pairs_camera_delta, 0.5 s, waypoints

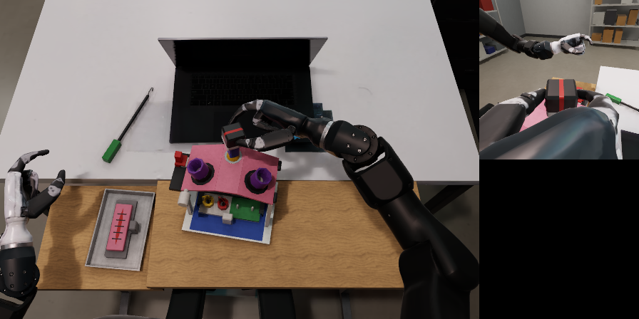R -6 -47 727, -91 41 2, -35 -81 48, 35, tips 10 90 163, 11 147 178, -5 101 117, -19 108 113, -38 117 110. L -360 11 772, 69 -59 41, -58 -80 -18, 40, tips 10 100 159, 11 162 162, 26 112 111, 34 109 111, 57 108 108. Camera 880, 0 -47 -88

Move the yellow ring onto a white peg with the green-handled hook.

R: position x=+1 y=-11 z=+9 rotation rx=-8.5 ry=-0.5 rz=+0.6 grip=-35 thumb thumb_x=+0 thumb_y=+0 thumb_z=+0 index index_x=+0 index_y=+0 index_z=+0 ring ring_x=+0 ring_y=+0 ring_z=+0 | L: position x=+0 y=+0 z=+0 rotation rx=+0.0 ry=+0.0 rz=+0.0 grip=+5 thumb thumb_x=+0 thumb_y=+1 thumb_z=+0 index index_x=+0 index_y=-1 index_z=+0
